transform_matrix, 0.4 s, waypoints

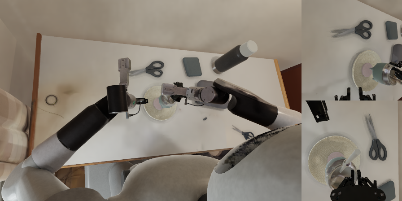R 369 -160 123, 33 23 -91, 94 -13 31, 8. L 319 -3 112, 18 -50 -85, 0 -86 50, 22. Camera 148 198 850, 22 -32 -92, -8 -95 31
right matrix: 0.045 0.941 0.334 0.369 0.965 -0.127 0.229 -0.160 0.258 0.312 -0.914 0.123; gripper: 0.008
left matrix: 0.985 -0.004 0.175 0.319 0.085 -0.865 -0.495 -0.003 0.153 0.502 -0.851 0.112; gripper: 0.022

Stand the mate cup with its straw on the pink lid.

right matrix: 0.040 0.944 0.327 0.368 0.965 -0.122 0.233 -0.146 0.260 0.306 -0.916 0.100; gripper: 0.000
left gripper: 0.021
